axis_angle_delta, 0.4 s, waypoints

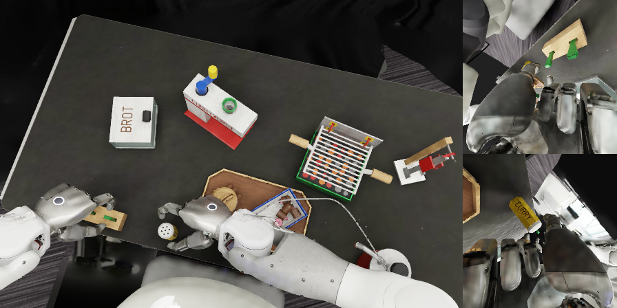R 259 186 75, -45 54 -71, -78 -63 2, 59, tips -49 -66 203, -45 -136 202, -17 -80 100, 3 -81 93, 21 -87 83. L 239 334 103, 1 -26 -97, 100 3 0, 30, tips -36 83 198, -34 121 198, -12 80 100, 7 81 93, 26 87 83. Camera 251 30 972, 25 9 -96, 33 -95 0

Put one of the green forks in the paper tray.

right position: 0.4 -0.2 0.4; rotation: -0.48 -0.16 -0.86 0.3; gripper: 6.2; thumb: 0.0 0.0 0.0; index: 0.0 0.0 0.0; middle: 0.0 0.0 0.0
left position: 0.0 0.0 0.0; rotation: 0.80 -0.58 -0.13 0.1; gripper: 3.2; thumb: 0.0 0.0 0.0; index: 0.0 -0.1 0.0; ring: 0.0 0.0 0.0
